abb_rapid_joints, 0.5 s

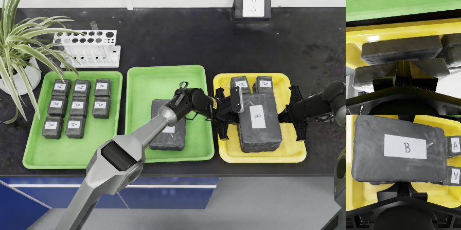R joints -13 113 -78 25 57 59, 404 -317 89, 20 32 -92, 97 3 23, 0. L joints -40 146 -127 -39 48 70, 407 -175 76, 10 -68 -72, 99 3 11, 0. Camera -25 6 896, 48 1 -88, 2 -100 -1
T_ROB_R: MoveAbsJ [-13.4,112.6,-78.1,25.3,57.2,59.1], vmax, fine, tool0;
T_ROB_R: g_MoveTo 0.0;
T_ROB_L: MoveAbsJ [-40.1,145.9,-126.7,-38.8,47.9,69.8], vmax, fine, tool0;
T_ROB_L: g_MoveTo 0.0;

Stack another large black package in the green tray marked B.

T_ROB_R: MoveAbsJ [-6.6,110.6,-76.8,25.4,55.5,65.8], vmax, fine, tool0;
T_ROB_L: MoveAbsJ [-37.4,137.6,-115.4,-41.1,46.9,75.1], vmax, fine, tool0;
